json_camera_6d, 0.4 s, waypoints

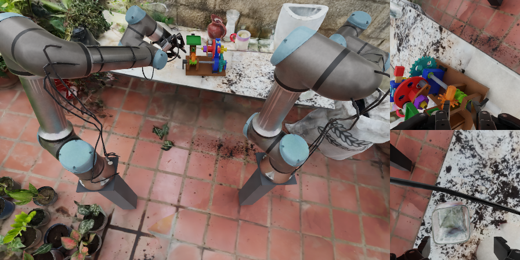R 608 -275 1093, -1 43 90, -16 -89 42, 87. L -69 -388 1114, 56 22 80, -73 58 36, 34. Camera 944, 2 -50 -87
{"right": {"position": [0.608, -0.275, 1.093], "rotation": [-0.986, 0.144, -0.079, -0.164, -0.891, 0.424], "gripper": 0.087}, "left": {"position": [-0.069, -0.388, 1.114], "rotation": [0.383, 0.787, -0.484, -0.733, 0.578, 0.359], "gripper": 0.034}}

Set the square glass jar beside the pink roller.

{"right": {"position": [0.618, -0.260, 1.086], "rotation": [-0.982, 0.156, -0.108, -0.189, -0.853, 0.486], "gripper": 0.088}, "left": {"position": [-0.135, -0.394, 1.131], "rotation": [0.725, 0.106, -0.680, -0.296, 0.940, -0.169], "gripper": 0.034}}
